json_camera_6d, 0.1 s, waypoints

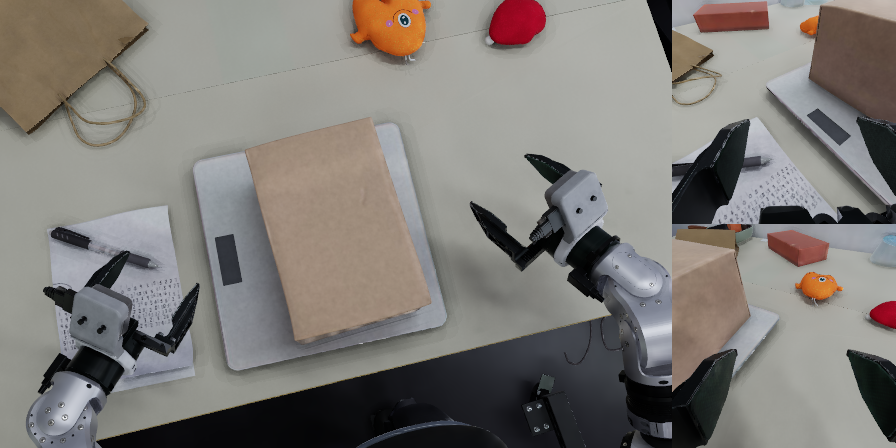R 186 -42 745, -63 -61 48, 76 -63 19, 82. L -191 56 731, 39 -75 53, 91 39 -12, 82. Camera 822, 0 -24 -97
{"right": {"position": [0.186, -0.042, 0.745], "rotation": [-0.181, -0.485, -0.856, 0.755, -0.626, 0.195], "gripper": 0.082}, "left": {"position": [-0.191, 0.056, 0.731], "rotation": [0.117, -0.534, -0.837, 0.915, 0.387, -0.119], "gripper": 0.082}}

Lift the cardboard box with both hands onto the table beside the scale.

{"right": {"position": [0.156, -0.042, 0.746], "rotation": [-0.171, -0.459, -0.872, 0.769, -0.616, 0.173], "gripper": 0.082}, "left": {"position": [-0.160, 0.035, 0.730], "rotation": [0.110, -0.494, -0.863, 0.893, 0.430, -0.132], "gripper": 0.082}}
